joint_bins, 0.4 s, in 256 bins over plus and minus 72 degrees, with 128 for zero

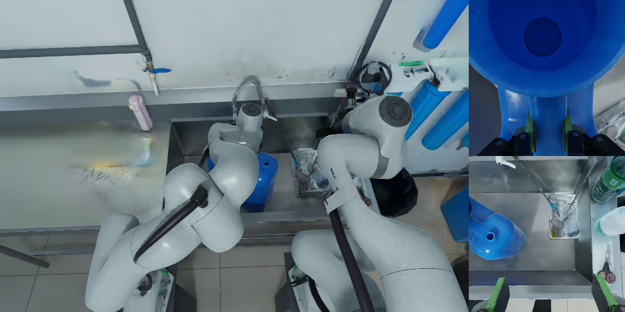R joints -2 -64 -7 -160 -3 124 -6, 345 -353 397, 47 1 -88, 2 -100 0, 88. L joints 89 -46 -124 -111 -42 132 -71, 485 -62 65, 7 10 -99, 85 -53 0, 30. Camera -184 -32 1149, 53 0 -85, -3 -100 -2

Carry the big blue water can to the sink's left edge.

128 128 128 128 128 128 128 255 127 135 128 119 129 136 159 0
